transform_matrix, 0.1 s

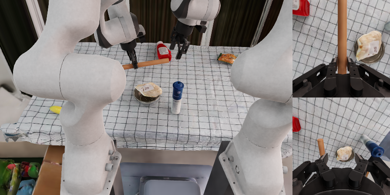R 528 -45 240, -7 25 -97, -95 -30 -1, 72. L 569 146 141, 4 -20 -98, -96 -28 1, 23. Camera -447 65 903, 71 2 -70, 2 -100 0
right matrix: 0.289 -0.955 -0.066 0.528 -0.923 -0.296 0.246 -0.045 -0.255 -0.011 -0.967 0.240; gripper: 0.072
left matrix: 0.275 -0.961 0.044 0.569 -0.939 -0.278 -0.202 0.146 0.207 0.014 -0.978 0.141; gripper: 0.023

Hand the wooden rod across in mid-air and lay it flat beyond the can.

right matrix: 0.294 -0.950 -0.105 0.551 -0.895 -0.312 0.320 -0.032 -0.337 0.000 -0.942 0.227
left matrix: 0.304 -0.951 0.060 0.547 -0.931 -0.310 -0.194 0.116 0.203 0.003 -0.979 0.162; gripper: 0.000
